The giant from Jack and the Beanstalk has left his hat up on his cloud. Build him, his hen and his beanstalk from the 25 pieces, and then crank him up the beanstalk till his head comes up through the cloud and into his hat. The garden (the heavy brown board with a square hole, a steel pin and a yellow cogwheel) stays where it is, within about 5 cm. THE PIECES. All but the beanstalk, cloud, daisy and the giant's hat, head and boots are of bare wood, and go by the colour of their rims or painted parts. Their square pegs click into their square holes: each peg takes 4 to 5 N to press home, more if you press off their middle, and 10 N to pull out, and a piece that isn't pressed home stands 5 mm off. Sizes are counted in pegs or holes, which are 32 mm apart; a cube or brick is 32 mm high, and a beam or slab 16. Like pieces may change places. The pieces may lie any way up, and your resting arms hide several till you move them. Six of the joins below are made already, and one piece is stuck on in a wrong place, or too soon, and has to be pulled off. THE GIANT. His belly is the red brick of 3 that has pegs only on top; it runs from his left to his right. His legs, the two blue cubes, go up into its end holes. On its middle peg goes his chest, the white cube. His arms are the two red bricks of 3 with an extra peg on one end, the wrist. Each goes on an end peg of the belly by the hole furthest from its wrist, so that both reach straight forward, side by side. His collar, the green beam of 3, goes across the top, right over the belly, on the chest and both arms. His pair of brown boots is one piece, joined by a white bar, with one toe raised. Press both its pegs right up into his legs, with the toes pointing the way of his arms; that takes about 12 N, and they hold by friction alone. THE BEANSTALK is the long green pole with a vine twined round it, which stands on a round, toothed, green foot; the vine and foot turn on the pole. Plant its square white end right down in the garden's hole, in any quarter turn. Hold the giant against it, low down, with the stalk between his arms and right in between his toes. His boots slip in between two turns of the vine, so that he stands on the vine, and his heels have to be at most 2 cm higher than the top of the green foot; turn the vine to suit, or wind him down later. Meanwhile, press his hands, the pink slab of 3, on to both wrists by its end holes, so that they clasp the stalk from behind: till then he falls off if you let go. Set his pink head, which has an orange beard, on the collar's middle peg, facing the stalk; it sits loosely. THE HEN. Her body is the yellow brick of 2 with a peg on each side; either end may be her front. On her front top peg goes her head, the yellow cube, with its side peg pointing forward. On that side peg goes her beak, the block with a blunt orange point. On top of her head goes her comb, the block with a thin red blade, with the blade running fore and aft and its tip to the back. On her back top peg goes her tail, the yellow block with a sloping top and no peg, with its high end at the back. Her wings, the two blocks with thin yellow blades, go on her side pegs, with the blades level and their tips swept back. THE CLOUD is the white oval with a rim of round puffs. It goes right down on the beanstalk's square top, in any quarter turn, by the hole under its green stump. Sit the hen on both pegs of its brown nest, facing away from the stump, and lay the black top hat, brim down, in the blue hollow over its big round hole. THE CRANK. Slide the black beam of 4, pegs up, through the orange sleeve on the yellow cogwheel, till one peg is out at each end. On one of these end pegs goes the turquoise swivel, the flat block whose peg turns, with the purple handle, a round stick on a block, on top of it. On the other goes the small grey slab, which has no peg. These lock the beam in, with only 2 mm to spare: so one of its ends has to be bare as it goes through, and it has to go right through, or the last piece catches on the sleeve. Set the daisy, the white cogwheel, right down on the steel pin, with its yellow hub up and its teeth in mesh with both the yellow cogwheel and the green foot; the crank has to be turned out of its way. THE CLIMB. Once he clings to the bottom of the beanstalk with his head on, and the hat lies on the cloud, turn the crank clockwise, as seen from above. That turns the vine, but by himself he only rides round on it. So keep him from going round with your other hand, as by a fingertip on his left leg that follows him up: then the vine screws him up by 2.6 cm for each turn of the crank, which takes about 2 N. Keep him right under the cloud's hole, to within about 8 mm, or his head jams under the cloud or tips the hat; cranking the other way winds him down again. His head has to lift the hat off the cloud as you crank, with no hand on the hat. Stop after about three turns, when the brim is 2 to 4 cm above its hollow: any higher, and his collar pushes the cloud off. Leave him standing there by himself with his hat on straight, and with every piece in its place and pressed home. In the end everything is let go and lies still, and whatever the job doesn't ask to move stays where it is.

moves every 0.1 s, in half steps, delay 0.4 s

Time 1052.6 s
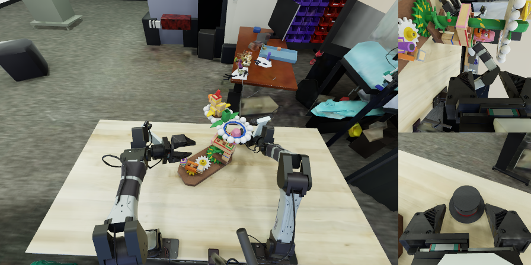C551 R575711417468553579593501537086 L496647346591526532525403507057

R497488518506502500500
R497492512
R500496508
R503496505
R505498504
R505498504
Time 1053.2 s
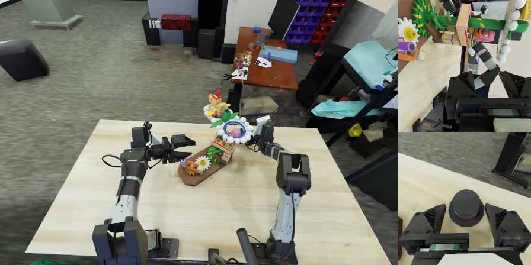C551 R574710418468551580593500538086 L496647346591526532525403507057

R505498504
R505498504
R505498504
R505498504
R503498503
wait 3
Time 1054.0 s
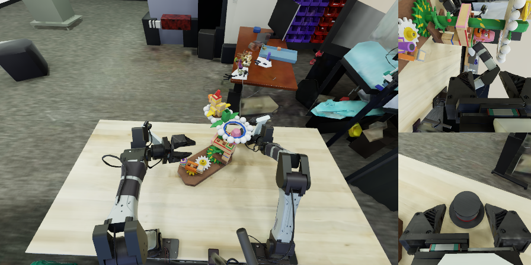C551 R574709419468550580593499537086 L496647346591526532525403507057

hold
hold
hold
R500500500500500500460
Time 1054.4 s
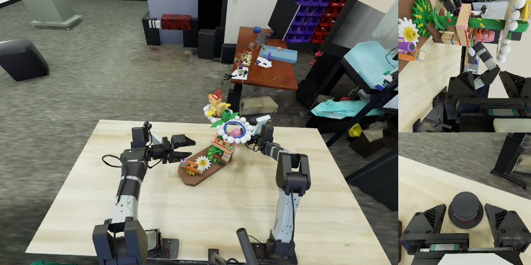C551 R575709419469550581593499536086 L496647346591526532525403507057

R500498500500500500460
R500498500500500500460
R500498500500500500460
R500498500500500500460
R500498500500500500460
R498490499
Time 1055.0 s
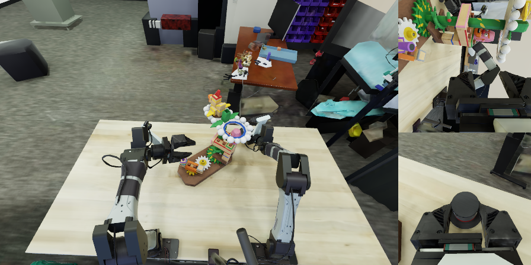C551 R575709419469550581593499536057 L496647346591526532525403507057

R499482498
R488480476484496506490
R479478455469492514490
R484466448458492524490
R491454442453492533490
R508442442451496540490
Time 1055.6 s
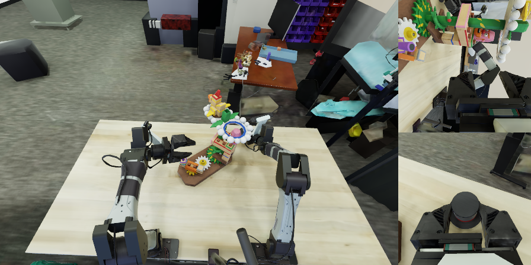C551 R575709419469550581593499536058 L496647346591526532525403507057

R529436448452502545490
R540438445449506548490
R537456436446508553490
R534476424442508550490
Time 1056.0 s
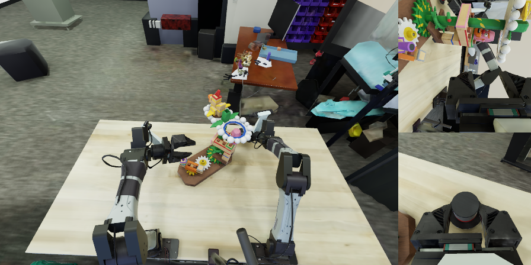C551 R572706417462559571592513537058 L496647346591526532525403507057

R531484419443510548490
R537468436458512532490
R543448450474514518490
R520414464495506496490
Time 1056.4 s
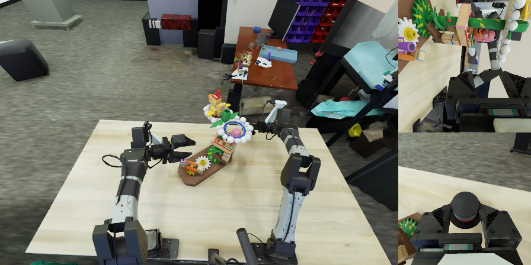C551 R582690416455561566589534529058 L496647346591526532525403507057

R499390475510500480490
R477370477520494466490
R458348474528490458490
R450320463538488454490
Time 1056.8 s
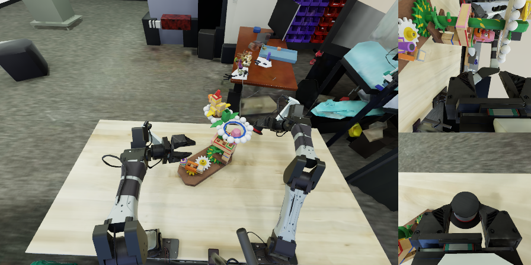C551 R592683412454565561587547515058 L496647346591526532525403507057

R455294454545488452490
R465280447548492453490
R474286443548494453490
R477306433545498457490
